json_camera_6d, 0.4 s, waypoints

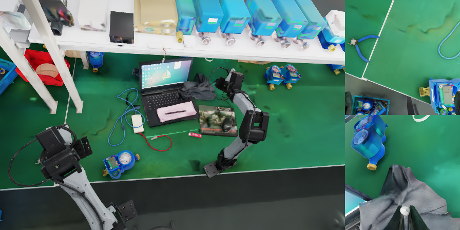R 281 -211 1217, -27 -45 85, 81 36 45, 7. L -386 131 740, -37 0 93, 88 -32 35, 98. Camera 1095, 17 -46 -87
{"right": {"position": [0.281, -0.211, 1.217], "rotation": [0.513, -0.815, -0.269, 0.814, 0.362, 0.455], "gripper": 0.007}, "left": {"position": [-0.386, 0.131, 0.740], "rotation": [-0.295, -0.948, -0.120, 0.879, -0.319, 0.354], "gripper": 0.098}}

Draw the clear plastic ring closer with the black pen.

{"right": {"position": [0.291, -0.266, 1.252], "rotation": [0.367, -0.736, -0.569, 0.913, 0.166, 0.373], "gripper": 0.000}, "left": {"position": [-0.386, 0.131, 0.740], "rotation": [-0.295, -0.948, -0.121, 0.879, -0.319, 0.354], "gripper": 0.098}}
